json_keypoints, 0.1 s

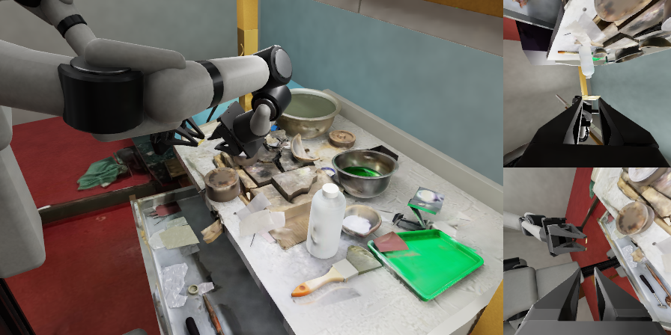R 411 -100 430, -38 73 -57, 44 -40 -80, 22. L 395 -26 402, 58 -74 -35, 81 57 14, 26. Camera 149 -741 839, 39 72 -57, 88 -48 0
{"right": {"points": [456.4, -187.1, 498.9, 401.2, -91.6, 447.2, 419.9, -108.4, 413.3]}, "left": {"points": [325.5, 62.5, 444.9, 413.3, -13.0, 405.7, 375.8, -39.1, 399.2]}}

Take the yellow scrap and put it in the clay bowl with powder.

{"right": {"points": [457.6, -181.6, 499.9, 403.5, -85.0, 449.0, 421.7, -102.0, 414.9]}, "left": {"points": [322.8, 55.7, 449.0, 409.6, -21.5, 411.6, 373.6, -46.2, 405.1]}}
